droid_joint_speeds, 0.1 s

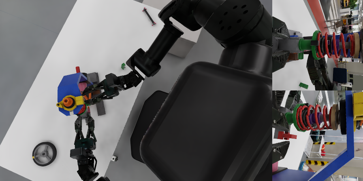R joints -35 -42 93 -93 -44 -24 -27, 427 11 171, 75 62 -24, 63 -77 -3, 25. L joints 3 38 -31 -86 21 -15 -29, 402 88 135, 52 -80 -30, -84 -54 -2, 26. Camera 161 16 958, 7 -16 -98, -93 -38 0

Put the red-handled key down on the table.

[0.00, 0.00, 0.00, -0.01, 0.00, 0.01, 0.00, 0.73, 0.00, 0.00, 0.00, 0.00, 0.00, 0.00, 0.00, 1.00]
